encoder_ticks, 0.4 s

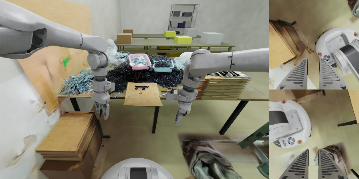R joints 28 -55 -110 -112 45 -71 43, 324 -239 88, 0 0 -100, 94 -34 0, 31. L joints -39 25 129 -70 -129 78 9, 344 211 116, -13 8 -99, -52 -85 0, 38. Base. Camera -115 23 614, 83 -1 -55, -1 -100 0
2368,1426,801,773,2563,1242,2533,31,1601,2331,3515,1255,586,2934,2154,38,0,0,2048

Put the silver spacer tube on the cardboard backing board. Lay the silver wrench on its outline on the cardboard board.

2368,1426,801,773,2563,1241,2534,32,1601,2331,3515,1255,586,2934,2154,39,20,-1,2048
